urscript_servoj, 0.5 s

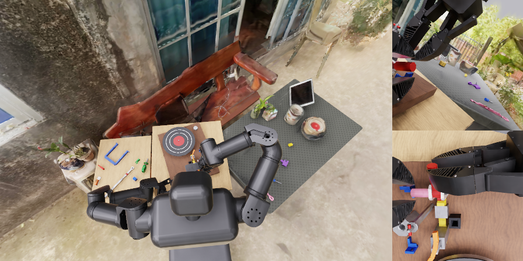R joints -118 -31 113 -139 -89 67 -4, 302 -77 119, 19 9 -98, 95 25 21, 22. L joints -40 63 -94 -127 -24 -2 19, 263 -36 101, 36 -93 -9, -49 -11 -87, 28. Camera -93 -20 1300, 49 -3 -87, -9 -100 -2
servoj([-2.0640, -0.5460, 1.9685, -2.4239, -1.5528, 1.1616, -0.0779]) # right
rq_move(197) # right
servoj([-0.6981, 1.1026, -1.6448, -2.2133, -0.4254, -0.0308, 0.3378]) # left
rq_move(180) # left

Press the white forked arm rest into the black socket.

servoj([-2.0843, -0.5597, 1.9680, -2.4351, -1.5562, 1.1752, -0.0647]) # right
servoj([-0.6987, 1.1032, -1.6439, -2.2177, -0.4272, -0.0307, 0.3393]) # left
rq_move(181) # left
